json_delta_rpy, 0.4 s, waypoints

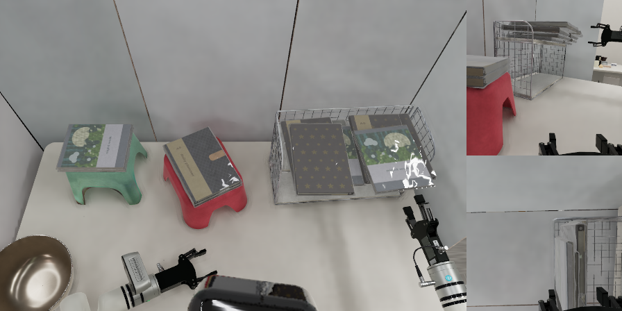R 375 -426 243, 99 15 3, 3 -1 -100, 60. L 301 69 60, 44 -87 -23, -89 -46 4, 60. Camera -2 3 1048, 54 -1 -84, -1 -100 0

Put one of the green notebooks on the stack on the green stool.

{"right": {"position": {"x": -1.5, "y": -3.1, "z": -1.9}, "rotation": {"roll": 1.0, "pitch": 0.8, "yaw": -0.6}}}
